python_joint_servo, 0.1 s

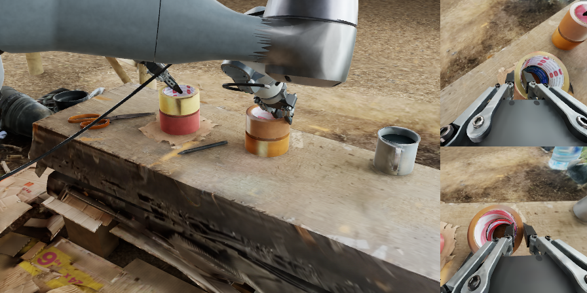R joints 13 40 -66 88 113 -20 40, 669 -256 77, 64 0 -77, 0 -100 0, 19. L joints -31 -58 90 -81 -102 22 -5, 662 47 91, 49 -41 -76, -64 -77 0, 16. Camera -258 -671 561, 74 47 -48, 54 -84 0
right.servo_j([0.225, 0.699, -1.154, 1.540, 1.965, -0.355, 0.707])
right.gripper.move(0.019)
left.servo_j([-0.544, -1.005, 1.574, -1.408, -1.788, 0.392, -0.095])
left.gripper.move(0.016)

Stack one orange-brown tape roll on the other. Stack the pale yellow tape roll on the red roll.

right.servo_j([0.216, 0.702, -1.159, 1.534, 1.958, -0.348, 0.700])
right.gripper.move(0.000)
left.servo_j([-0.538, -1.009, 1.580, -1.401, -1.788, 0.383, -0.093])
left.gripper.move(0.000)
